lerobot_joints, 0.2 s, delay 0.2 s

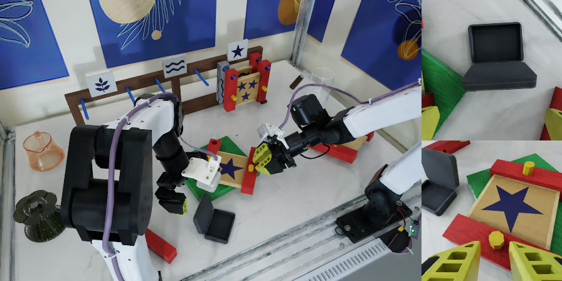R joints 24 77 26 5 -43 -31, 230 -79 78, 19 83 -52, 96 -26 -6, 24. L joints -30 93 69 -72 20 109, 196 125 101, -26 -25 -93, -69 73 0, 93. Camera -200 257 693, 65 -29 -70, -41 -91 0
{"right_j1.pos": 24.0, "right_j2.pos": 77.1, "right_j3.pos": 26.3, "right_j4.pos": 5.2, "right_j5.pos": -42.5, "right_j6.pos": -31.0, "right_grip.pos": 26, "left_j1.pos": -29.7, "left_j2.pos": 93.0, "left_j3.pos": 69.0, "left_j4.pos": -71.8, "left_j5.pos": 20.4, "left_j6.pos": 108.7, "left_grip.pos": 100}

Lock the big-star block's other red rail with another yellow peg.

{"right_j1.pos": 25.2, "right_j2.pos": 76.3, "right_j3.pos": 26.9, "right_j4.pos": 7.4, "right_j5.pos": -42.9, "right_j6.pos": -32.8, "right_grip.pos": 16, "left_j1.pos": -29.7, "left_j2.pos": 93.0, "left_j3.pos": 69.0, "left_j4.pos": -71.8, "left_j5.pos": 20.4, "left_j6.pos": 108.7, "left_grip.pos": 100}
